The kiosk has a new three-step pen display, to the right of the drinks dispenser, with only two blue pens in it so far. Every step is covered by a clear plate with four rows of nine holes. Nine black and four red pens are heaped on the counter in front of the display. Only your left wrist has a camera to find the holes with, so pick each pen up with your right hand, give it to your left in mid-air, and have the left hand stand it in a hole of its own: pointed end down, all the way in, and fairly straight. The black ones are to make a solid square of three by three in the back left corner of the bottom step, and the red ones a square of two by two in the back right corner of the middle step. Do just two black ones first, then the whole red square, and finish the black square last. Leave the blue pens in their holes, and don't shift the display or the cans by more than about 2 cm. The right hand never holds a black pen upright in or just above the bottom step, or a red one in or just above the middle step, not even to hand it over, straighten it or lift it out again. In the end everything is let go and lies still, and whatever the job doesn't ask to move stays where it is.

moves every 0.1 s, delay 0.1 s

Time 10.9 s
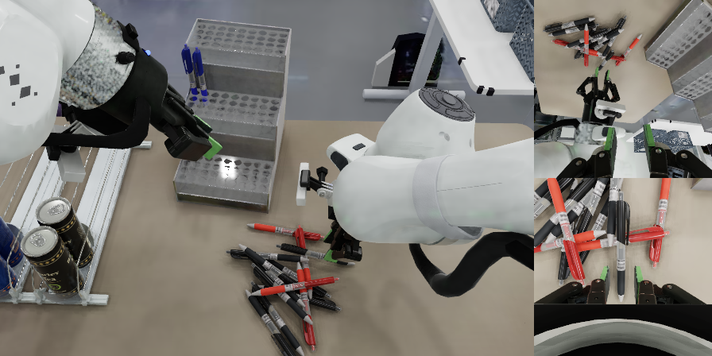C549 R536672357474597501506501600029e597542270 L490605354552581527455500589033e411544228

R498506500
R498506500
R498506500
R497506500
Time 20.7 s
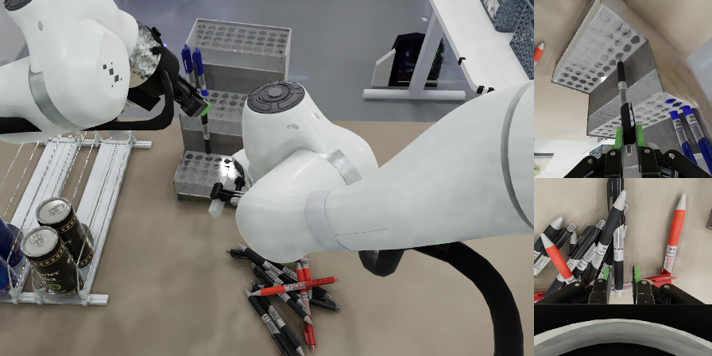C549 R518675356510599498514501599025e581550279 L481633404545581538441495580015e412546277

R500503500 L500507501
R500502500500500501476 L500507500
R500501500500500501476 L501506500
R500500500500500500479 L501506500
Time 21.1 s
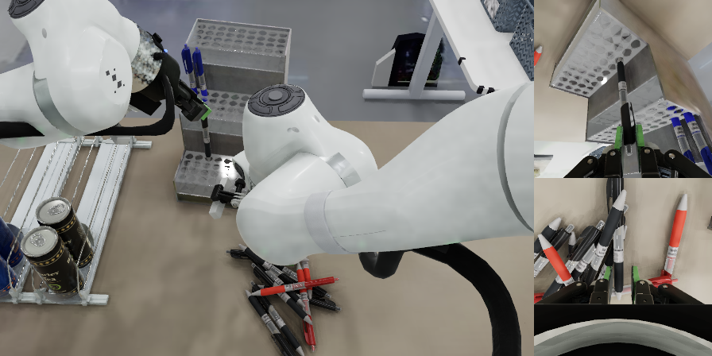C549 R519676356510600498514501599017e581550280 L481636405545581538441495580015e412546278

R499500500500499500489 L501505500
R499500499500499500491 L500505500
R500500500500500500491 L500503500
R500500500500500500491
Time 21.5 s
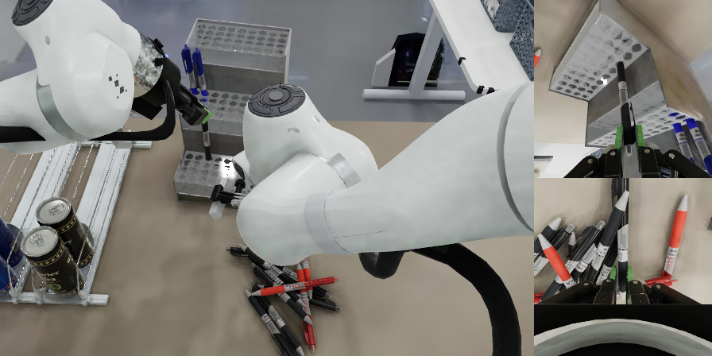C549 R518676356510600498514501599010e581550280 L481638405545581538441495580015e412547279

hold
hold
hold
hold
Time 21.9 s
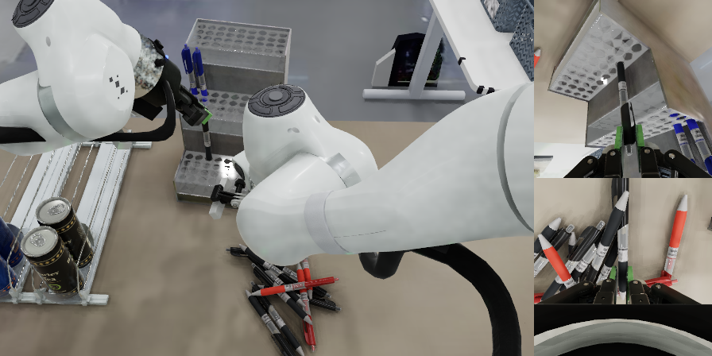C549 R518676356510600498514501599010e581550280 L481638405545581538441495580015e412547279

hold
R503498499500500499491 L500500500500500500514
R506496499500500497491 L500500500500500500506
R513491498499500493491 L500500500500500500506
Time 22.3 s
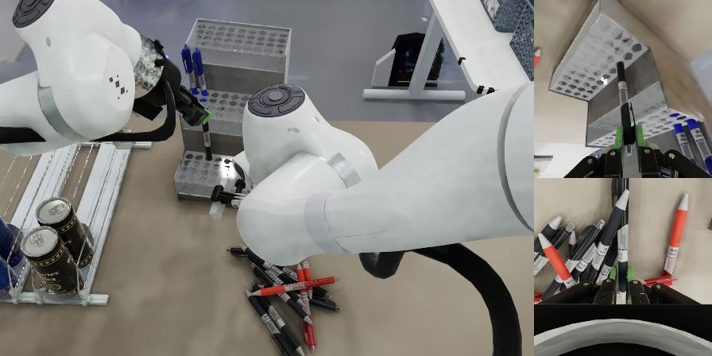C549 R519676356511599498513501599010e581550280 L481638405545581538441495580019e412547279

R517487498499500491491
R518485498499501490491 L499497499
R519485497499501490491 L498495498
R515481498499500492491 L496485494500500500513
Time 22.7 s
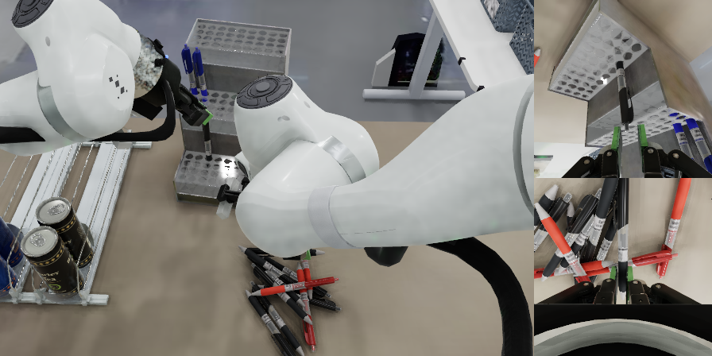C549 R526671355523597496514501599010e582549278 L481637405545581538441495580021e412546278

R511477499499500494491 L494479490499500500513
R502470499500500502491 L497475481499501500510
R494468500500499510491 L500477476499502500500
R483467500500498525491 L505480471499503500500
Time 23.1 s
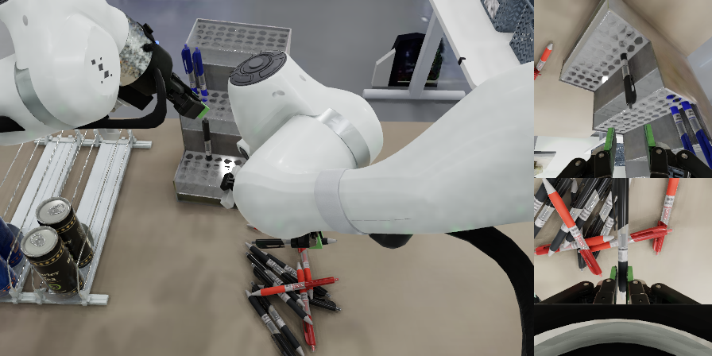C549 R528660355525597496513501599010e586547275 L480629400545581538441495581034e412544271

R477470501500498535491 L506481470499503500500
R477476501501498538491 L507482470499503500500
R477480499501497536491 L506482470499503500500
R476484500502498533491 L506481469498503499500
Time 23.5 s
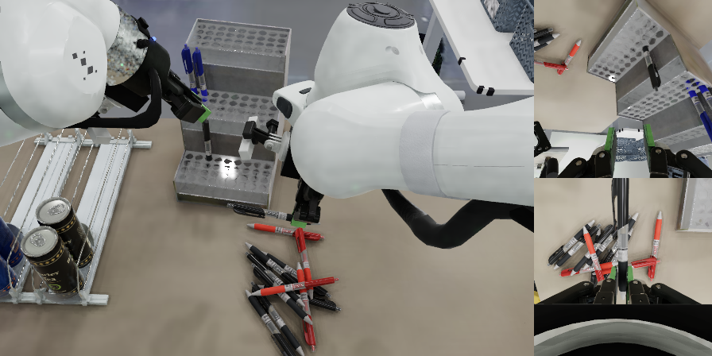C549 R519647355477597497508505600010e598541266 L483620388547581535445496583033e412542258

R479485501502498530491 L506481469499503499500
R480486500502498528491 L506482470499503500500
R479486501501499527491 L506483470499503500500
R481487501502499527491 L506482470498503500500
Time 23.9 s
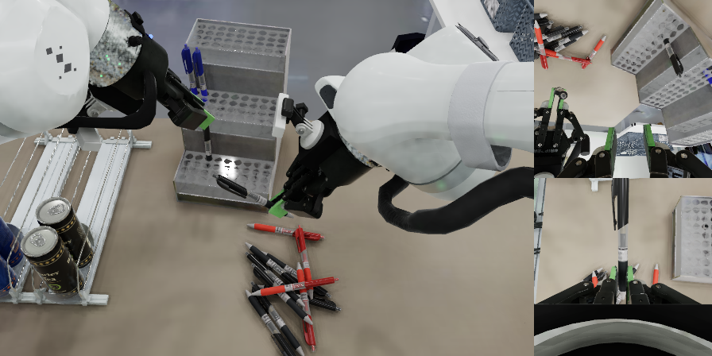C549 R510640356438579498503505600010e603540263 L486612375550581532449497586033e412541245

R481487501502499528491 L506481470
R480487502502499531491 L506481470499502500500
R478487503502499532491 L506482469499503500500
R478488504503500533491 L504485473499503500500
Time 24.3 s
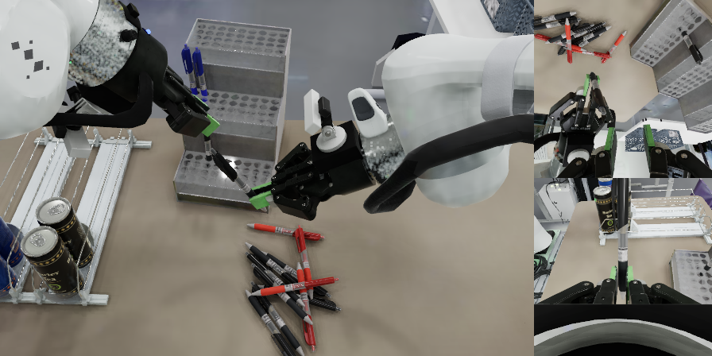C549 R501634356411546498499504600010e602541266 L489603362551581529452499588033e410543234

R478489504503501533491 L504487477499502500500
R484492503502501526491 L502493486
R489495503502500518491 L501497493
R495495502501500508491
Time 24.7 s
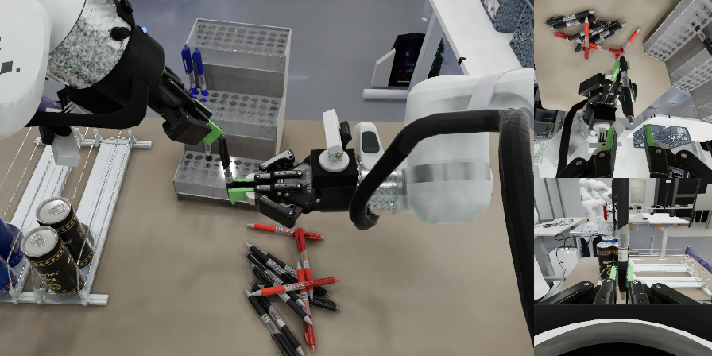C549 R493630357400506499499500600010e595544275 L491598355552581527455499589033e409544228

R499498502
hold
hold
hold
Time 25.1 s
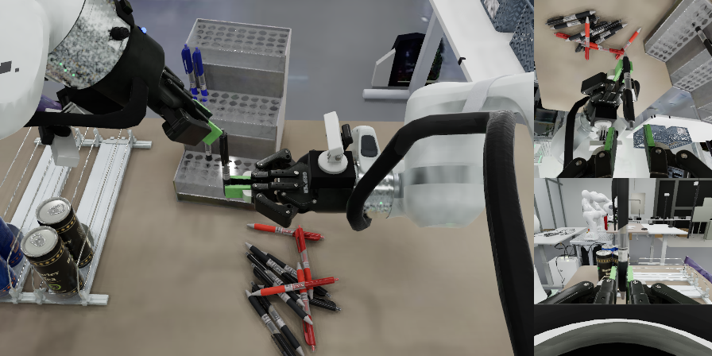C549 R492629357400501499499499600010e593545277 L491598354552581527455500589033e409544227

hold
L501504502
L503508503
L507515507
L510519508
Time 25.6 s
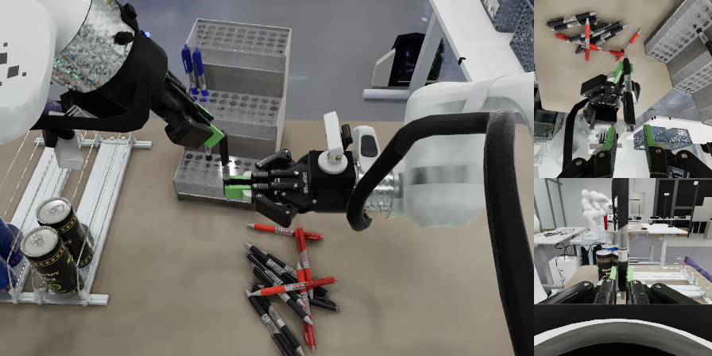C549 R492629357400501499499500600010e593545277 L491600355552581526455500589033e409544229

L509516507
L507511505
L504505503500501500466
L503503502500501500466
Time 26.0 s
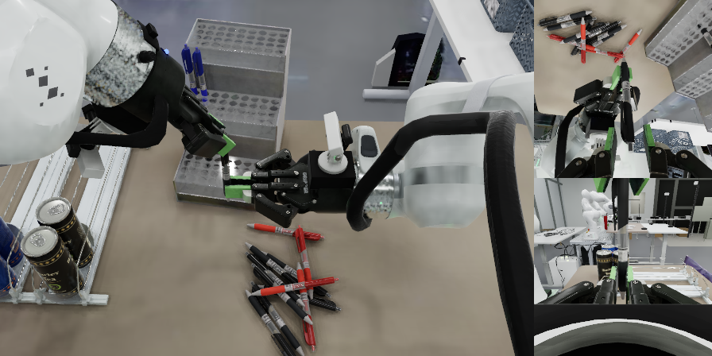C549 R492629357400501499499500600010e593545277 L494606357552581526455500589032e410543233

R500499500 L501500502500500499469
R500498500 L500499501501500499480
R500498499500500500519 L499498501501500500485
R500497499500500500519 L499497501501500500485
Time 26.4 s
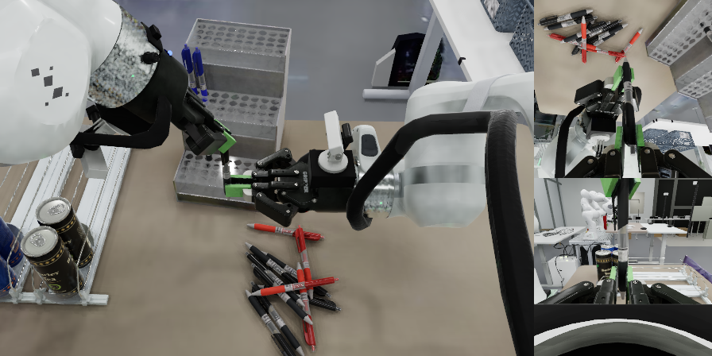C549 R492628357400501499499499600010e593545276 L495606357552581526455500589015e410543234

R508498499500499500519 L499498502500500500485
R515499500500500500509 L499498502
R522502498500500494500 L492504511500498500490
R523504494501499488500 L486510520
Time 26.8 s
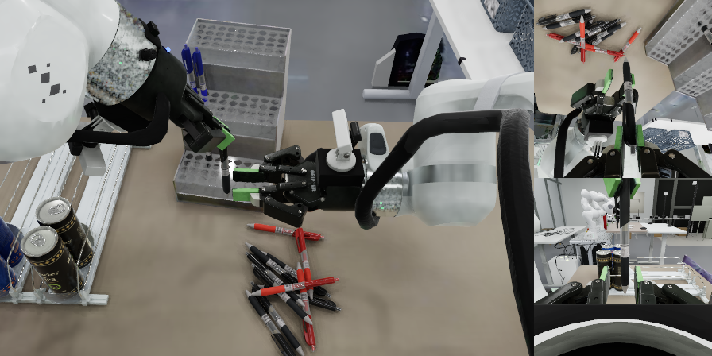C549 R496628357400503499499500600029e596544275 L494606358552581527455500589015e410543234

R516507491503499478500 L477521534500496500490
R510513488504499471500 L472525543500494499490
R504519485504499466500 L468527548500494499490
R505521486503498465500 L469526547500495499490
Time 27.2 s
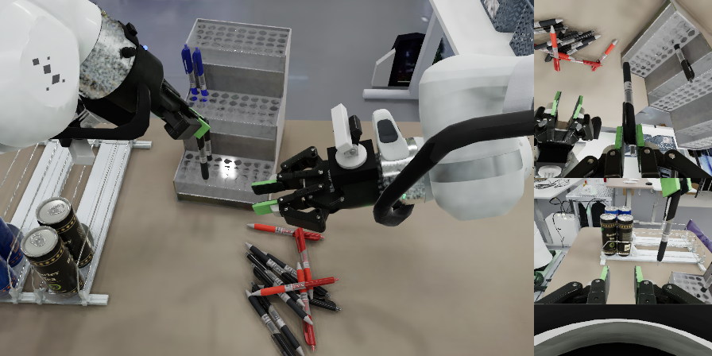C549 R503633353407537499497495600029e604541265 L483615373550581531448500585015e411541244

R507523488502498467500 L473525546501495500490
R507522490502498469500 L475525545501495500490
R507522490503498472500 L489520540500496500490
R507523491502498473500 L500516536
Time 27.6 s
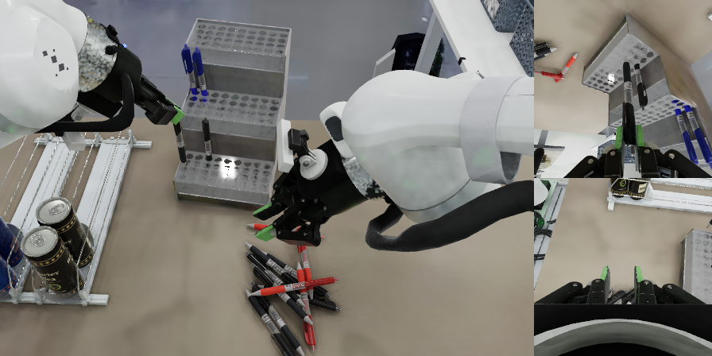C549 R505642347434575499491493599029e604540260 L472626392548581535442500581015e411542260

R508525492501498474500 L511510528
R507526493501498473500 L513509522
R507528492501498472500 L509504512
R507531491502498471500 L505501506
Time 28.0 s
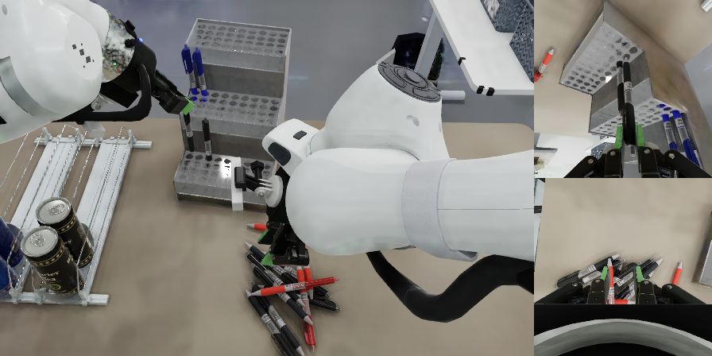C549 R508653343467594499485496599029e599541262 L475631402547581535441500581015e411544273

R507532493501498474500
R505531495501498478500
R503521500500499487500
R501513501500500495500
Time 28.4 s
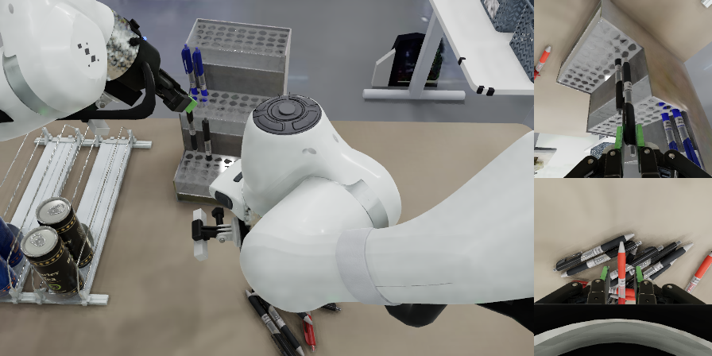C549 R511666339501600500481500598029e590543269 L475631403547581535441500581015e411545274

R503504501
R503502501
hold
hold
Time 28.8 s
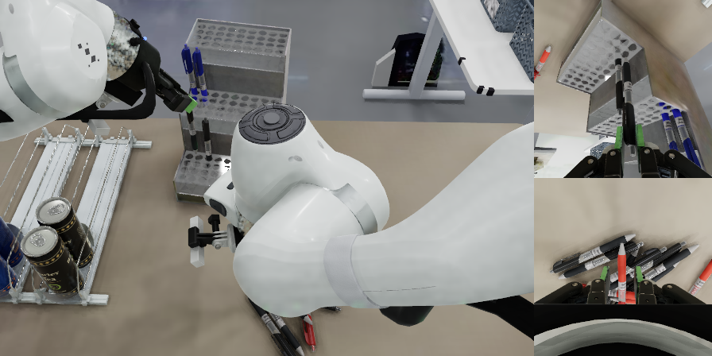C549 R511668339503600500481501598029e588544270 L476631403547581535441500581015e411545274

R501502501 L501501501
R501503501 L502501502
R501506501501500499500 L503502502
R500508501 L504502502
R500507500 L503502501499500501490
R499506499 L501503501
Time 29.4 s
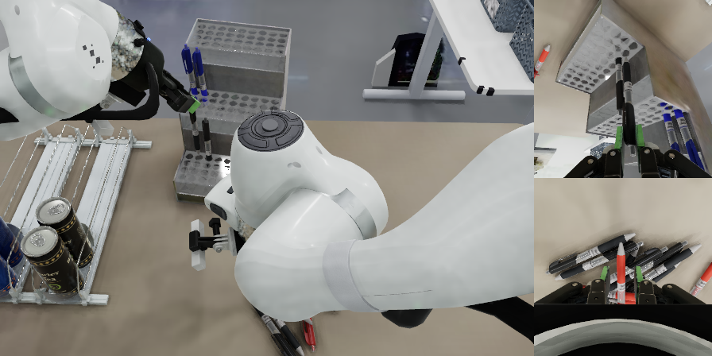C549 R511670339504600501481500598029e587545271 L477632404547581535441500581015e411545276

R500506500 L500505501
R500507500 L500506500
R500507500 L500506500
R500505500 L500506500
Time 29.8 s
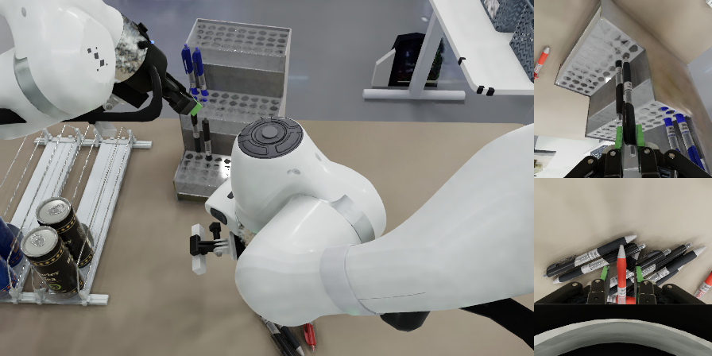C549 R511673339504600500481500598029e586545272 L477633404547582534441500581015e411546277

R500505500 L500506500
R500503501500500499472 L500506500
R500502501500500499472 L500506499
R499501501500500500475 L500506499
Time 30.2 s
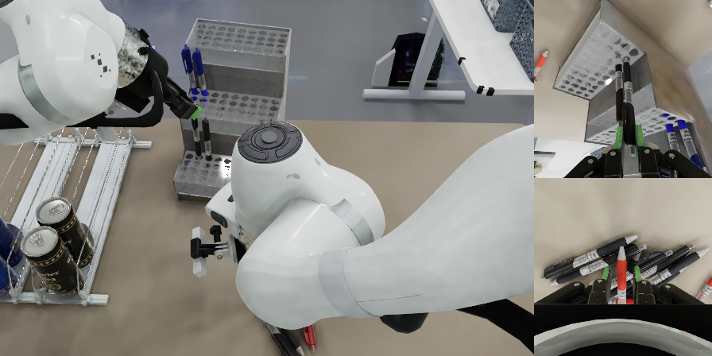C549 R511674339504600501481500598021e586546272 L477636404547582534441500581015e412546278

R500501500499500500485 L500505500
R500501500499500500491 L501505500
R500501500500500500491 L501503500
R499501499500500500491
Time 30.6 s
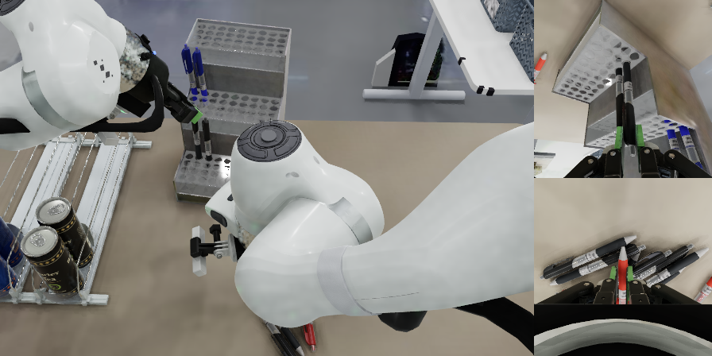C549 R511674339505600500481501598010e585546273 L477638404547582534441500581015e412546279

hold
hold
hold
hold
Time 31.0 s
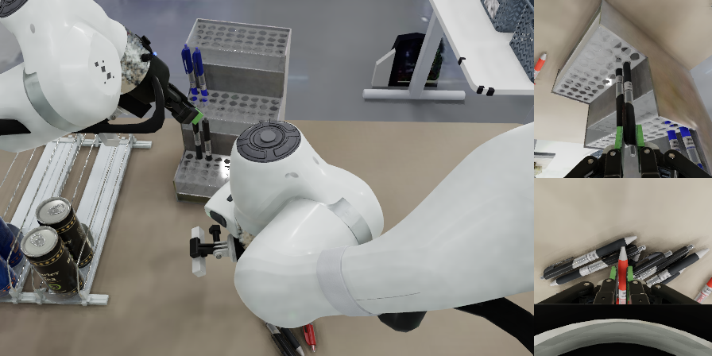C549 R511674339505600500481501598010e585546273 L477638404547582534441500581015e412547279

R500496500 L499499499500500500514
R500491500 L499500499500500500506
R499479502499509504491 L499500499500500500506
R497470503498517508491
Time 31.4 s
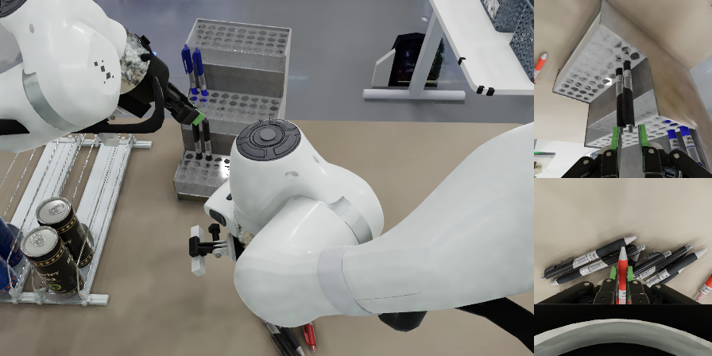C549 R511672339503600500484500599010e586545272 L477638404547582534441500581021e412546279

R496468506496529514491 L499497500
R494472506493540519491 L498494499
R492476508490543522491 L496485494500500500513
R491476507487543522491 L495478489500500500513
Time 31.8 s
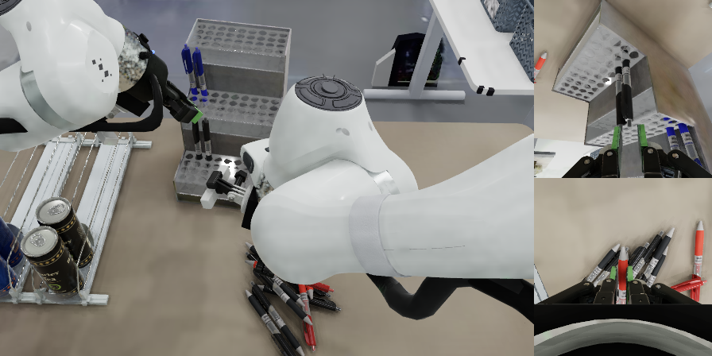C549 R508660342479598496532510594010e593542267 L477636404547581535441500581022e412546277

R490476507483542522491 L499473479500501500511
R491476507480541522491 L504474472499502500500
R491477507476538522491 L509476466499503500500
R490477507474536522491 L511476464500504500500
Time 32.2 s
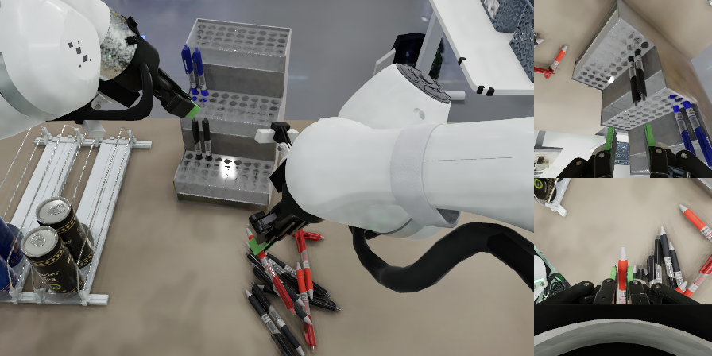C549 R504651346447584495573549548010e598541264 L477625395548581533443500582034e411543265

R489477508470534522491 L511477462500503500500
R490477508467532523491 L511477462500503500500
R490478508464529523491 L511477463499503500500
R490480510463526522491 L511476464499504500500
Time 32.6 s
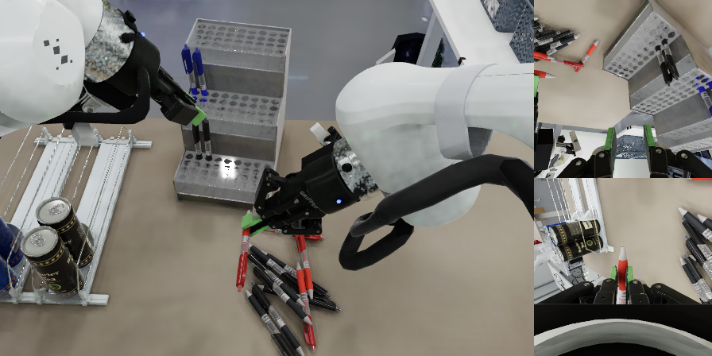C549 R500642350420560496560577478010e599541265 L482614379549581531447499585034e411541250

R489480509460522522491 L511476464500504500500
R489479510459519522491 L511476463500503500500
R491481510457515522491 L511478464499503500500
R491481510456512522491 L510478466499503500500
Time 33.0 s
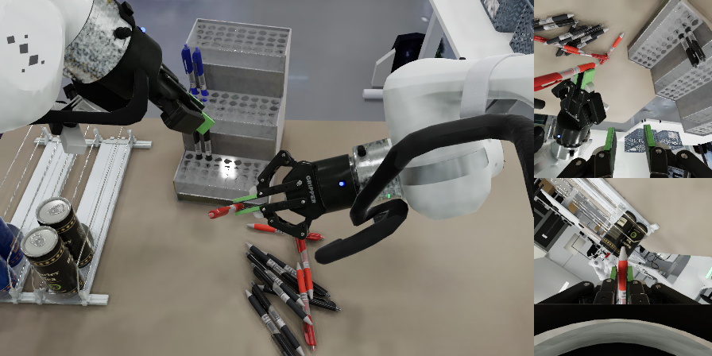C549 R496635354404529497519555419010e597543271 L487604364551581528452499588034e409542236

R492483509462507519491 L507484475
R493484509467505517491 L505490482500501500500
R495488506480502511491 L503497492
R497493503492501506491 L501499498
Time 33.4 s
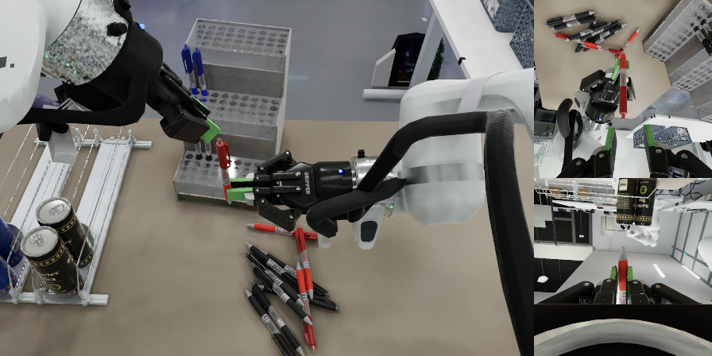C549 R493630357400503499501505400010e594545278 L490597354552581527455500589034e408544228

R499493502497500502491
R499493501
R500495500
R500495500
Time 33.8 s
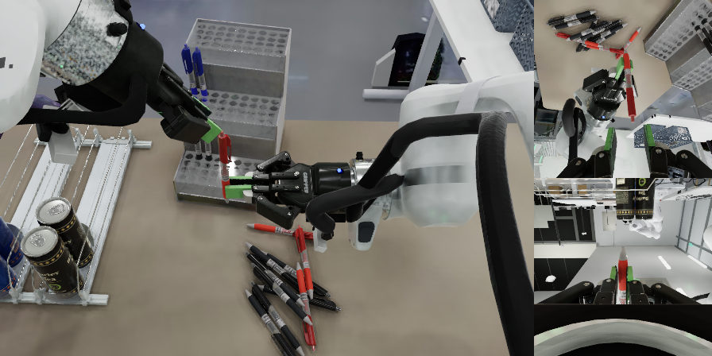C549 R492630358400500500500500400010e593546280 L490597354552581527455500589034e408544228

R500495500
R500496500
hold
hold
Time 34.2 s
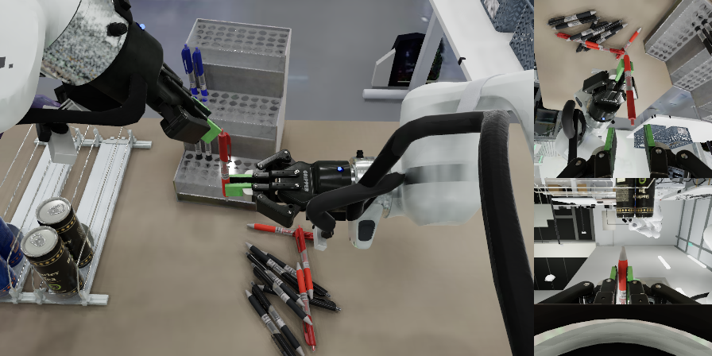C549 R492628358400500499501500400010e593546279 L490597354552581527455500589034e408544228

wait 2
L502505502
L503509503
L506515507
L508519508
L509518507
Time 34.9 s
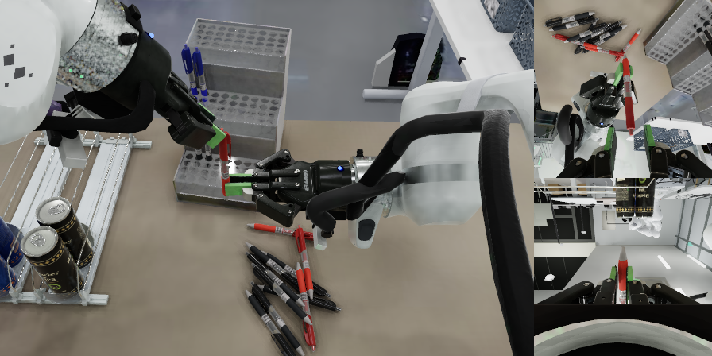C549 R492628358400500499501500400010e593546279 L492602356552582526455500589034e409543230

L508514505
L504506502501500499466
L502503501500500499466
L501500500500500499469
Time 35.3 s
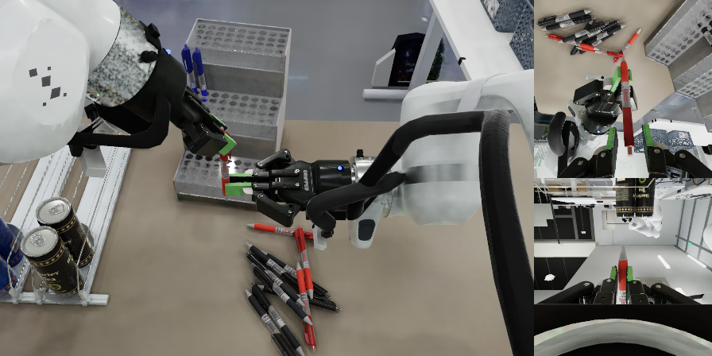C549 R492628358400500499501500400010e593546279 L494606358552581526455500589026e409542234

R500499500 L501499500500500500479
R500498500500500500519 L500497500501500500489
R500498499500500500519 L500497500500500500489
R506498499500500500519 L500497500500500500489
